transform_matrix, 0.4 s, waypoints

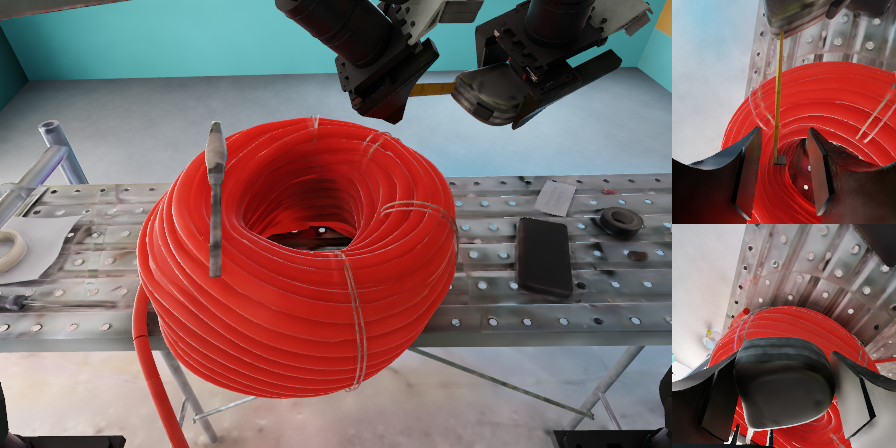R 361 -219 285, 43 -14 -89, -85 -39 -35, 75. L 343 -75 292, 39 -65 -65, -91 -17 -37, 40. Camera -146 -11 528, 74 2 -67, 0 -100 -2
right matrix: 0.293 -0.853 0.431 0.361 -0.912 -0.385 -0.142 -0.219 0.287 -0.352 -0.891 0.285; gripper: 0.075
left matrix: -0.126 -0.914 0.385 0.343 -0.739 -0.172 -0.652 -0.075 0.662 -0.367 -0.653 0.292; gripper: 0.040

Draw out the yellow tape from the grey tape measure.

right matrix: 0.303 -0.849 0.433 0.361 -0.909 -0.393 -0.135 -0.218 0.285 -0.353 -0.891 0.284; gripper: 0.055
left matrix: -0.136 -0.902 0.410 0.350 -0.728 -0.190 -0.659 -0.085 0.672 -0.388 -0.631 0.297; gripper: 0.035
